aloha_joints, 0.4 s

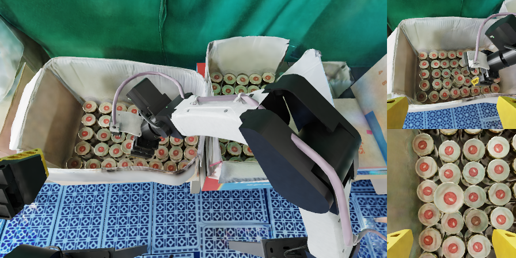R joints 47 127 82 -13 -16 -34, 315 138 331, 13 56 -82, 99 -9 9, 68. L joints -12 29 59 -66 -2 -2, 165 246 616, 80 -14 -58, -17 -99 1, 80. Camera 53 5 888, 46 -5 -89, -5 -100 3
[-0.216, 0.511, 1.033, -1.145, -0.032, -0.027, 0.85, 0.825, 2.215, 1.429, -0.233, -0.278, -0.601, 0.72]

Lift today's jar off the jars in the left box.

[-0.216, 0.511, 1.033, -1.145, -0.032, -0.027, 0.85, 0.851, 2.272, 1.479, -0.191, -0.282, -0.567, 0.73]
